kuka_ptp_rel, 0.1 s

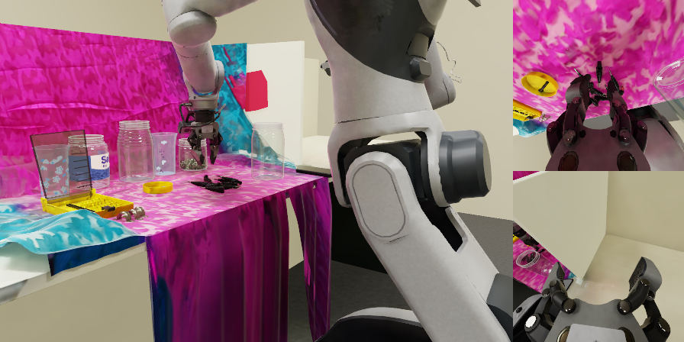R joints -96 -69 149 -117 -13 -47 73, 351 -452 340, 89 37 -28, 37 -93 -3, 121. L joints 13 -72 6 -71 5 26 -67, 431 85 64, 0 0 -100, -46 -89 0, 27. Camera -429 1017 274, 58 -79 -19, -81 -59 0

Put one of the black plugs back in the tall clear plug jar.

L: PTP_REL {A1 1.04, A2 -0.89, A3 0.18, A4 1.89, A5 0.19, A6 -0.75, A7 1.05}
L: GRIP(27.9)
